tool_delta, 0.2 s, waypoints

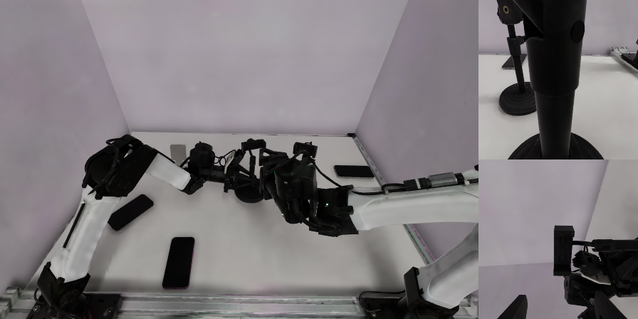R 68 395 448, -25 14 96, 7 99 -13, 56. L 48 554 537, 99 11 -8, -8 -3 -100, 17. Camera 661, 0 66 75, 100 -1 0

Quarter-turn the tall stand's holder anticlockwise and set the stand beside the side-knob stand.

R500500507500500500499 L500500500500500500487
